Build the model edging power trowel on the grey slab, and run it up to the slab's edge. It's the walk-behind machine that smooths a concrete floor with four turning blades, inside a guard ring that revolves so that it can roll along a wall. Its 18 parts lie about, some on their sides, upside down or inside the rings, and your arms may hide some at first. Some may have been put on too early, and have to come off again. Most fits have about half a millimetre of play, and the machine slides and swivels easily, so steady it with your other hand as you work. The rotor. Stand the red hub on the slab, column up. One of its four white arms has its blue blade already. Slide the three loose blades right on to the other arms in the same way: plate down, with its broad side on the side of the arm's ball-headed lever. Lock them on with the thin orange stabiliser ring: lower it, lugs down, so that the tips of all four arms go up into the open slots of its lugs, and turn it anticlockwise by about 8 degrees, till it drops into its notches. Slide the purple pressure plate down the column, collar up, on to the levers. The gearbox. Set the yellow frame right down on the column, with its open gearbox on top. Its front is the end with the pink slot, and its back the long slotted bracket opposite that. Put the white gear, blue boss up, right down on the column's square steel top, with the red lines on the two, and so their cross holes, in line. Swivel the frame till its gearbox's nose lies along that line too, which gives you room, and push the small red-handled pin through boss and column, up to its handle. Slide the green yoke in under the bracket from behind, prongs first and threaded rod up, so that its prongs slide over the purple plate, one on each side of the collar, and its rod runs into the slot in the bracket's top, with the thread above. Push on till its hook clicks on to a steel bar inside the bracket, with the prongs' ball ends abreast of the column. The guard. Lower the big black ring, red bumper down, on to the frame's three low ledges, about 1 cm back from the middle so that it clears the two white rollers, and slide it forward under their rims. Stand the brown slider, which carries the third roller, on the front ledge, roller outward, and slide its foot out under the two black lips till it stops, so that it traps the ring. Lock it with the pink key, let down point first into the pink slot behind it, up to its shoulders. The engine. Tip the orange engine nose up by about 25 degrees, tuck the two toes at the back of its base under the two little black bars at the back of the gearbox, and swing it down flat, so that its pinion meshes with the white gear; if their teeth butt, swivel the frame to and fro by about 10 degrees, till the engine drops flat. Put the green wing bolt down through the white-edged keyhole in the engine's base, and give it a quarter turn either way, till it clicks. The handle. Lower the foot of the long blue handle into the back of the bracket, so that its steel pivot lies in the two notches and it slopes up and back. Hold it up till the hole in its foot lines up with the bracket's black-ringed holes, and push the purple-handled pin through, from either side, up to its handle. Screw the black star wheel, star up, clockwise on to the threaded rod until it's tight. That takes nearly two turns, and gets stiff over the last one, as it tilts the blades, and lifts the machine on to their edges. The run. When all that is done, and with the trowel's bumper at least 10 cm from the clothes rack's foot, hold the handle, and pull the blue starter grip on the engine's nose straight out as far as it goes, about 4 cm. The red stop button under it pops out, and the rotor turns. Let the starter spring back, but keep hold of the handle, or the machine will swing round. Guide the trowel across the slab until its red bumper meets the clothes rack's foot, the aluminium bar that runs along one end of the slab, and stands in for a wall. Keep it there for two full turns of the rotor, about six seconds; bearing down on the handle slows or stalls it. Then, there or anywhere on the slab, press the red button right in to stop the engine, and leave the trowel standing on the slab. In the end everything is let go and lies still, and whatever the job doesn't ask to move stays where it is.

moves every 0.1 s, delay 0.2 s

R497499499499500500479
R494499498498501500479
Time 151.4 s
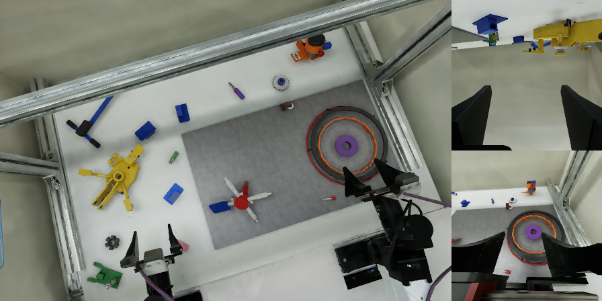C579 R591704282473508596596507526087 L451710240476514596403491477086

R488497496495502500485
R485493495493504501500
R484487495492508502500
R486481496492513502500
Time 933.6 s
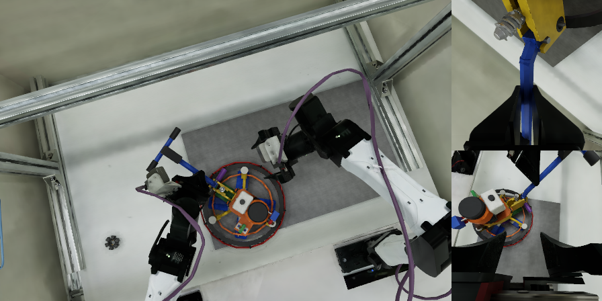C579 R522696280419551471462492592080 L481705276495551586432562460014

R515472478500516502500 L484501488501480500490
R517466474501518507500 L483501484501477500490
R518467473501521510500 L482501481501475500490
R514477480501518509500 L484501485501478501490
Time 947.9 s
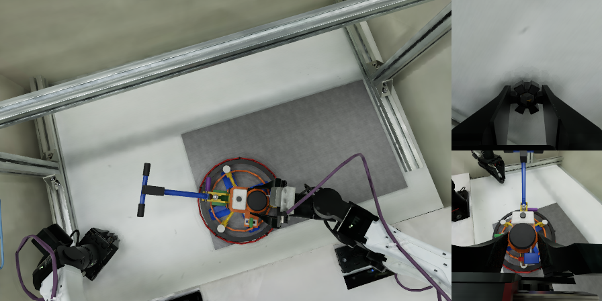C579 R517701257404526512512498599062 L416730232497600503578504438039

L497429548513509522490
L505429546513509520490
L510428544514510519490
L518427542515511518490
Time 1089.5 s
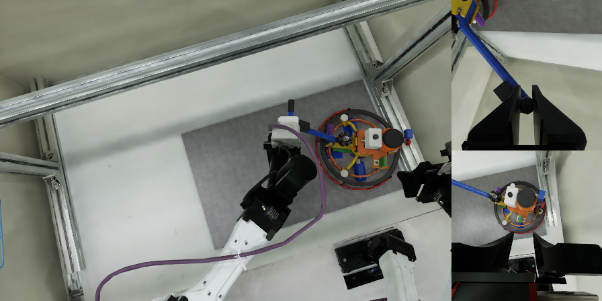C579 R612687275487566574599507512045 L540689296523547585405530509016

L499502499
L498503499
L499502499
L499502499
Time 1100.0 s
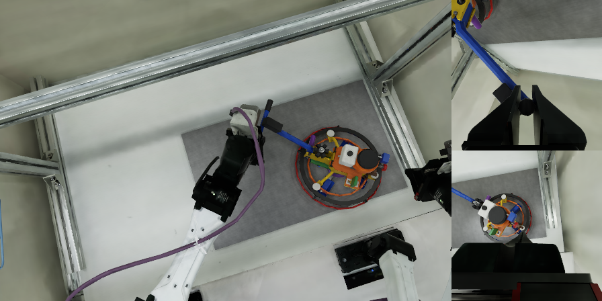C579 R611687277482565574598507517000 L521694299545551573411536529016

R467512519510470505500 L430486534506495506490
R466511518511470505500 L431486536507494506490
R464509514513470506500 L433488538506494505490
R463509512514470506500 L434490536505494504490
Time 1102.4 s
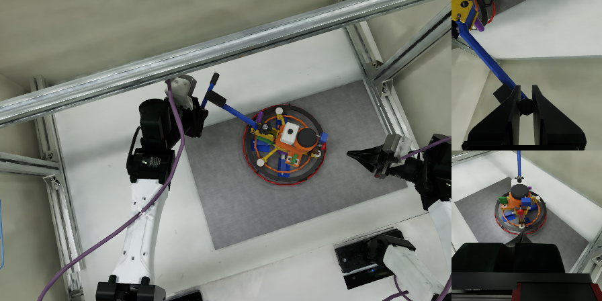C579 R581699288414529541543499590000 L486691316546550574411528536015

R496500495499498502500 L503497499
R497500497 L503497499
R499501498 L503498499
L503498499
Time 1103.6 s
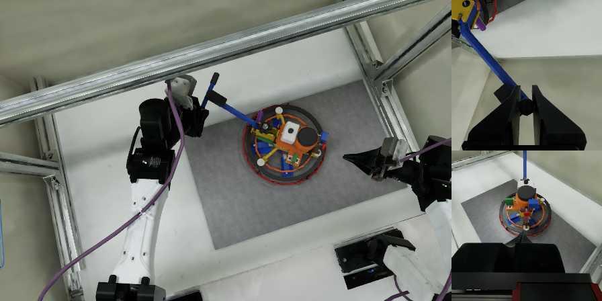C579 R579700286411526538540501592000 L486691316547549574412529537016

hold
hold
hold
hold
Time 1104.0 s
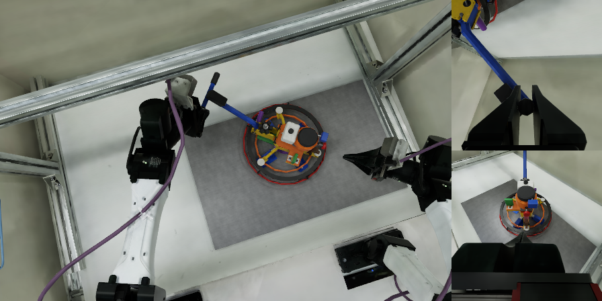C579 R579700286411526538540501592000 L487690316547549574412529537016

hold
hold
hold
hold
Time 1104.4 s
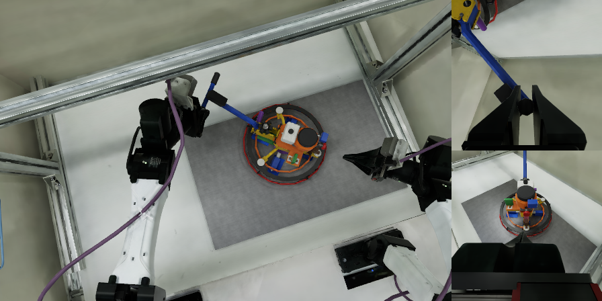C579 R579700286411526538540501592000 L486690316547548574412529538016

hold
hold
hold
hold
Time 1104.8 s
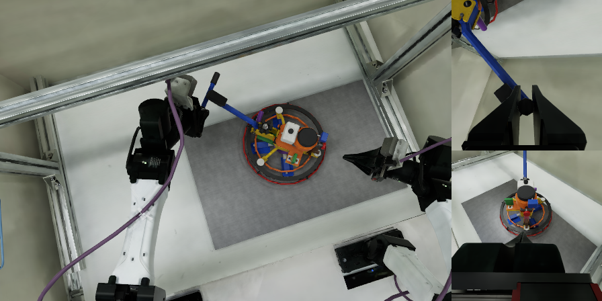C579 R579700286411526538540501592000 L486690316547549573412529538016

hold
hold
hold
hold
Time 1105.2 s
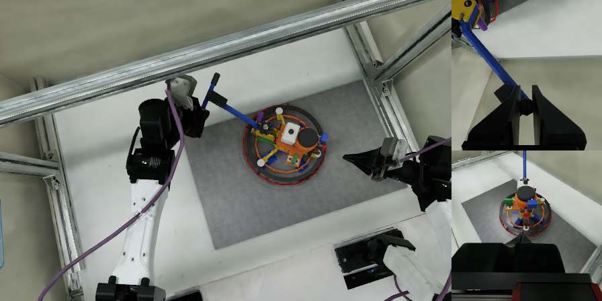C579 R579700286411526538540501592000 L487690315547549573412530537016

hold
hold
hold
hold
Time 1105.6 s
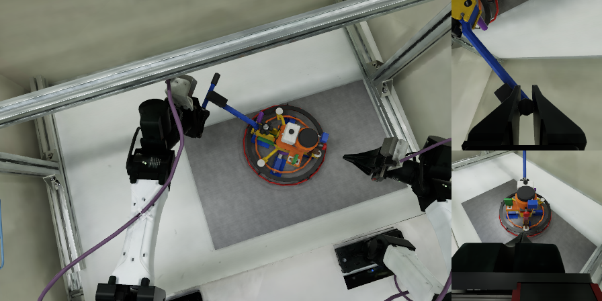C579 R579700286411526538540501592000 L487690315548549573412530537016

hold
hold
hold
hold
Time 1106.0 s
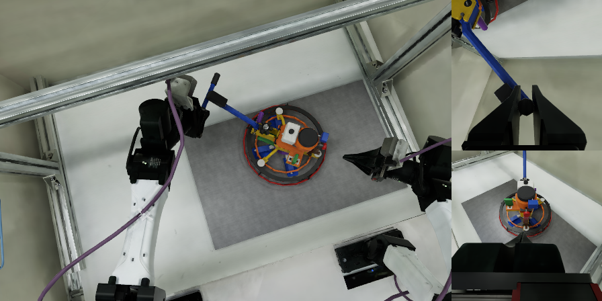C579 R579700286411526538540501592000 L487690315547549573412530537016

hold
hold
hold
hold
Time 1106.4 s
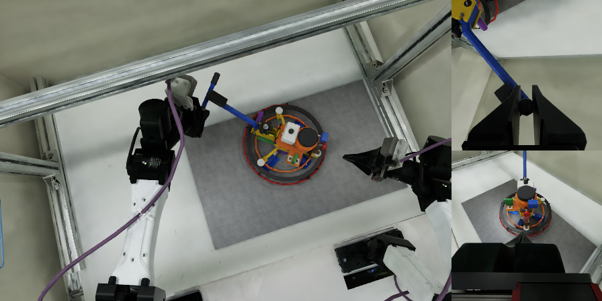C579 R579700286411526538540501592000 L487690316547549573412529538016

hold
hold
hold
hold
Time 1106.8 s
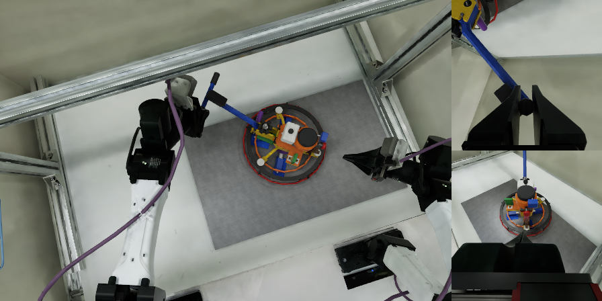C579 R579700286411526538540501592000 L486690316547548574412529537016

L501502500
L502502499
L502501500
L501501500
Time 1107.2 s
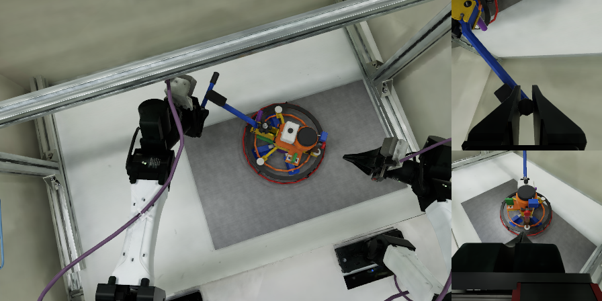C579 R579700286411526538540501592000 L486690316547548574412529537016

hold
hold
hold
hold
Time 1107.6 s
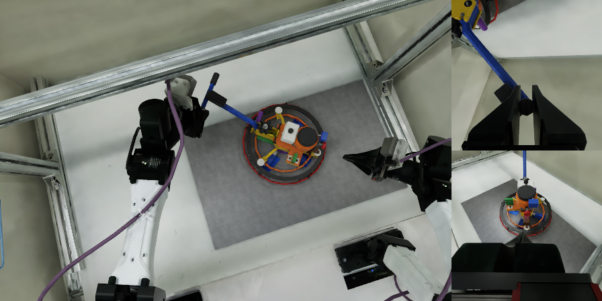C579 R579700286411526538540501592000 L486690316547549574412529537016

hold
hold
hold
hold
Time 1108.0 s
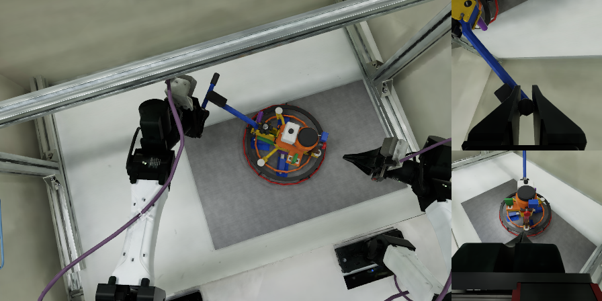C579 R579700286411526538540501592000 L486690315547549573412530537016

hold
hold
hold
hold
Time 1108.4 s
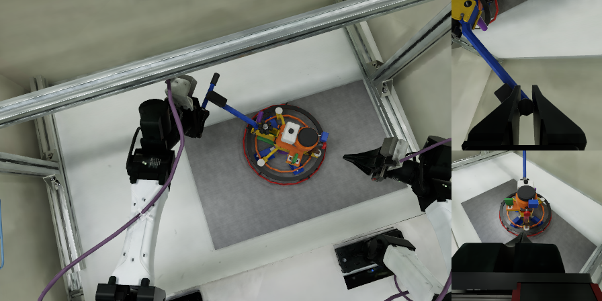C579 R579700286411526538540501592000 L486690315547549573412529537016

hold
hold
hold
hold
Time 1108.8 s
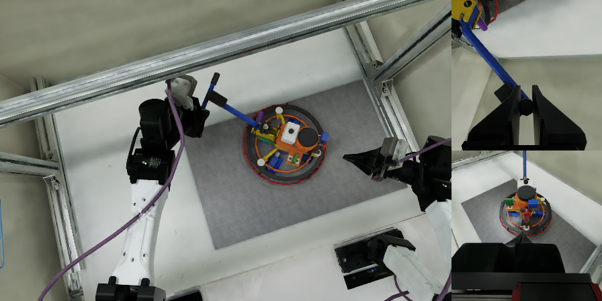C579 R579700286411526538540501592000 L487690316547549573412529537016

hold
hold
hold
hold
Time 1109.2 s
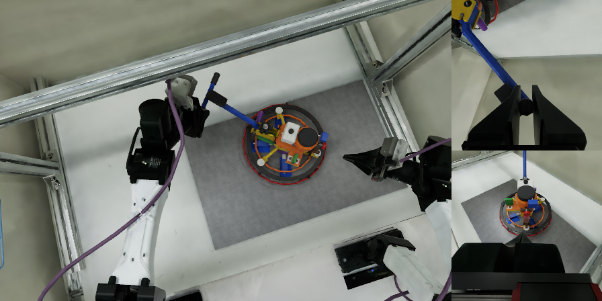C579 R579700286411526538540501592000 L487690316547549574412529538016

hold
L501502499
L501502499
hold
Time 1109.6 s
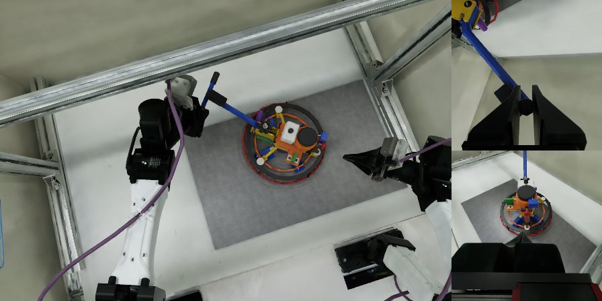C579 R579700286411526538540501592000 L486690316547548574412529538016

hold
R497500502
R495500503500499500500
R491501506
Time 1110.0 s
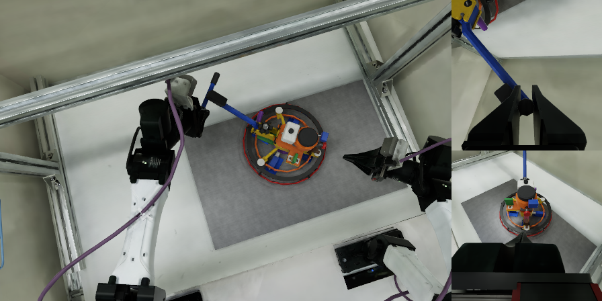C579 R579700286411526538540501592000 L487690316547549573412529537016

R488501509500498501500
R486502511
R486502513
R486504514499500501500
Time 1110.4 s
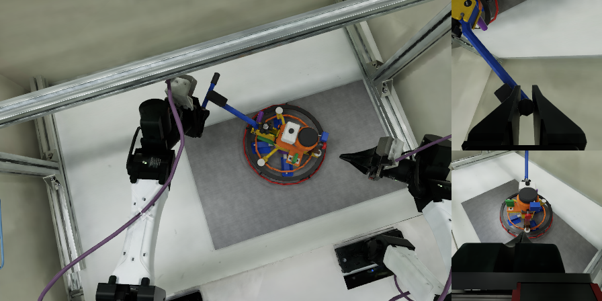C579 R576700286411526536538500593000 L487690316547549573412530537016

R486503516
R487503516499500500500
R487503516
R488502514
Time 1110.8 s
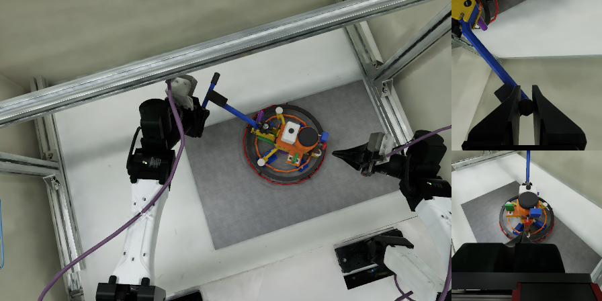C579 R571701289410526534535501593000 L487690316547549573412529537016

R488500514500501501500
R489498513
R489499512
R493499509
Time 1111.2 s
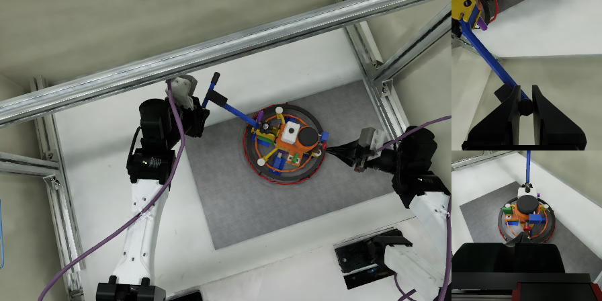C579 R568702291409527533534501594000 L487690316547548574412529537016

R492499508
R492500508
R492500507
R492501507 L502501498
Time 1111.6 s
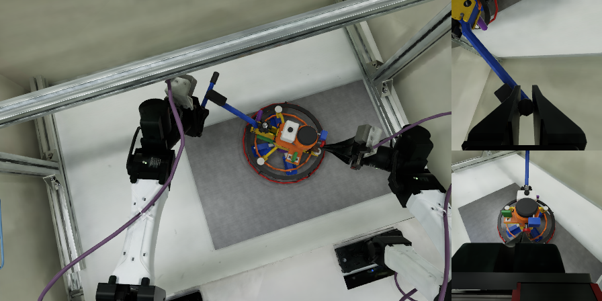C579 R566701293410526533535502594000 L486690316546548574411528537016

R491501507 L503501498
R493500506 L504501497
R494500506 L504501497
R496500505 L504501497
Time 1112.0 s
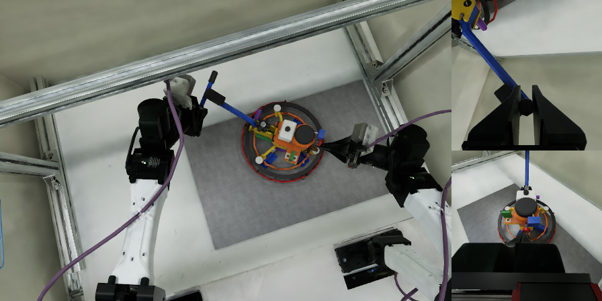C579 R564702294410526534535502594000 L485690317546548575411528537016

R496500505 L504501497
R497500505 L504501497
R497500504 L503501497
R497500504 L503501497
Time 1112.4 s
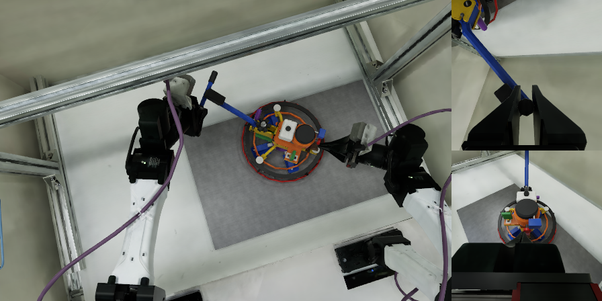C579 R563702294410527534536502593000 L485690317546548575411528537016

R497500504 L503501498
R498500504 L503501498
R499500503 L503501498
R499500502 L503501498
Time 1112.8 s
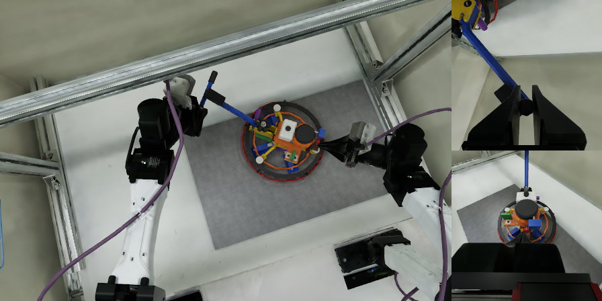C579 R563702294410526534536502593000 L485690317546548575411528537016

L503501498
L503501498
L503501498
L503501498
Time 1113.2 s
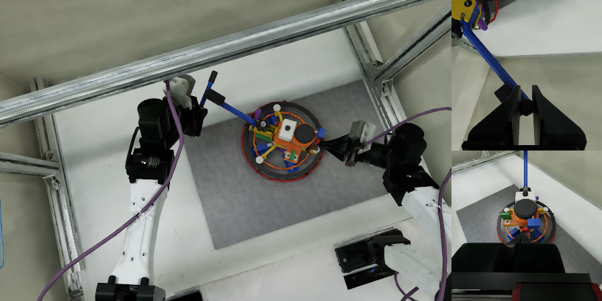C579 R563702295410526534536502593000 L485690317546548575411528536016

L503501498
L503501498
L503501498
L502501498
R503499499 L503501498
R506499498 L503501498
R512499496 L503501498
R518500494 L503501498
R521498491 L503501498
R523495489 L501501498
R521489486 L501501499
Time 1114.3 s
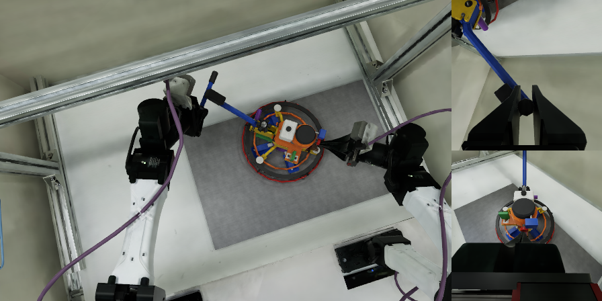C579 R565702295410526535537501593000 L486690316546548574411529537016

R519483486 L501501499
R518477487 L501501499
R517474487
R517475486 L501501499500501500531
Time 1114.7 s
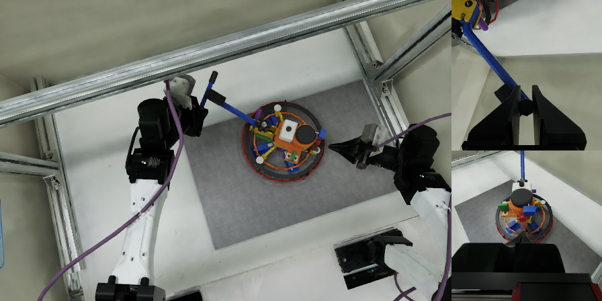C579 R571702293411528536538502593000 L486690316546548574411529537016

R516476484499498502500 L501501499500501500531
R513478484499498503500 L500500499500501500529
R511480484499498503500 L489497507503496502500
R506483485499498503500 L479494509504493502500
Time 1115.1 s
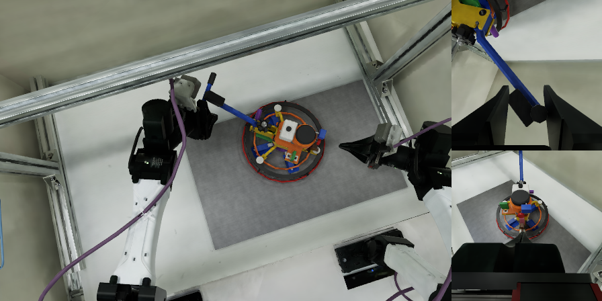C579 R577698293411528536538500593000 L490691313552550570414532541045

R503484488499498504500 L478492507504493502500
R501486490499498504500 L476486500504494502500
R501486492500498504500 L474479494505494502500
R501485494500499504500 L471468486505494502500
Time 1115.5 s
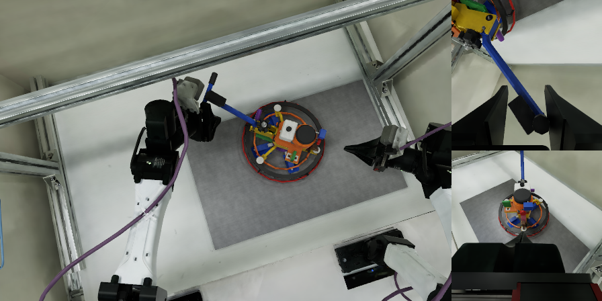C579 R578697291411529535537501593000 L491692312553551568415533541046

R501485494500499504500 L471459482506495503500
R501488495500499504500 L476461487507496503500
R499491494500499503500 L479465489506497503500
R499496495 L481473491504497503500
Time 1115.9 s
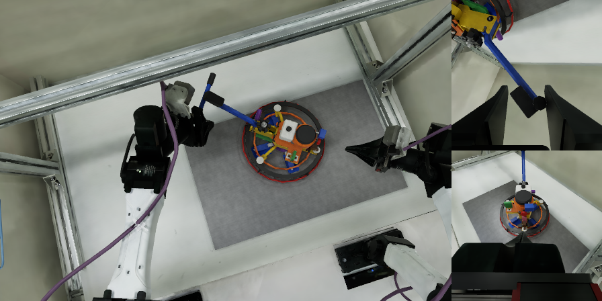C579 R579695290410528535536501593000 L486687308551551570414533538046

R499499497 L481477492503497503500
L481474494505497503500
R500502500 L482472498506497503500
R501502501 L483470500508497503500
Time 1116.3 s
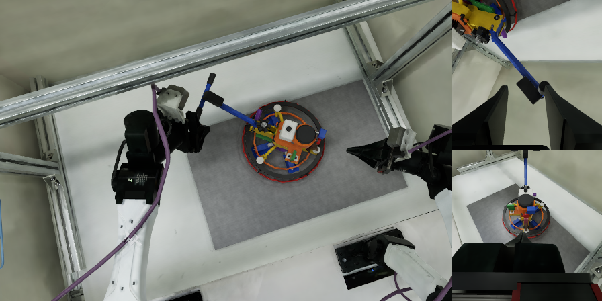C579 R579693289409525534535501594000 L484683304551552569414534538046

R501502501 L484470501508497503500
R501502501 L483470501508496503500
R501502501 L483469502508496503500
R500502501 L483468502508496503500
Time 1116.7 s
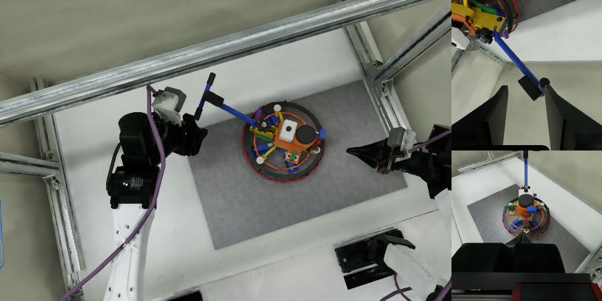C579 R579693289409525534535501594000 L483681302551552568414534538046

R500502501 L483469503508496503500
L484472503508497503500
L485475504508497503500
L486477505508497503500
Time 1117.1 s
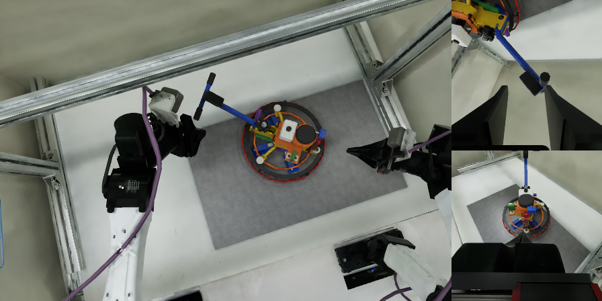C579 R579693289409525534535501594000 L482679301551552568414534538046

L487477506508496503500
L487477506508496503500
R500502500 L486477507508496503500
R500502499 L487479506508496503500
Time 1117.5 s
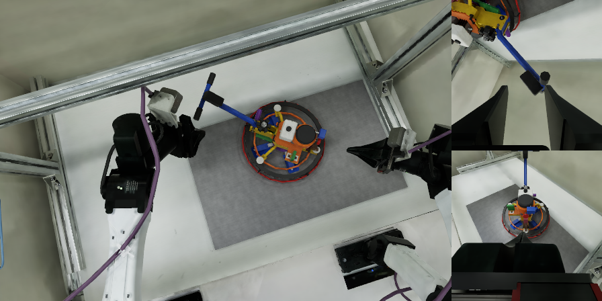C579 R579692289409525534535500594000 L482678300552552568414535538046

R500502499 L490485505506497503500
R500502499 L494494504503497502500
R500502499 L497500505
R500502499 L498503504
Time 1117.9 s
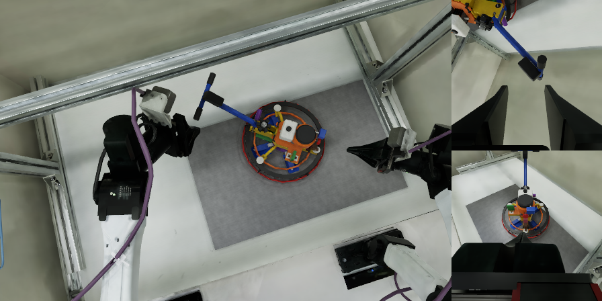C579 R579692289409525534535500594000 L479672301549549572413531539046

R500502499 L500503503
R500502499 L500503503
R500502499 L501504502
R500502499 L501504501
